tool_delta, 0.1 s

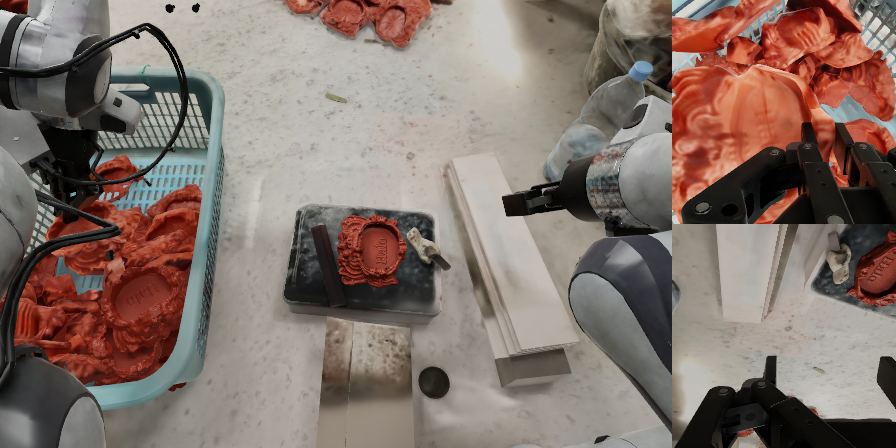R 272 563 351, -13 88 46, -96 0 -27, 74. L -412 637 371, -33 86 -40, -77 0 64, 18. Camera 954, 0 88 48, 100 0 0

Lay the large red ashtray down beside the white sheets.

R488590520495505492500 L449426475520498468482
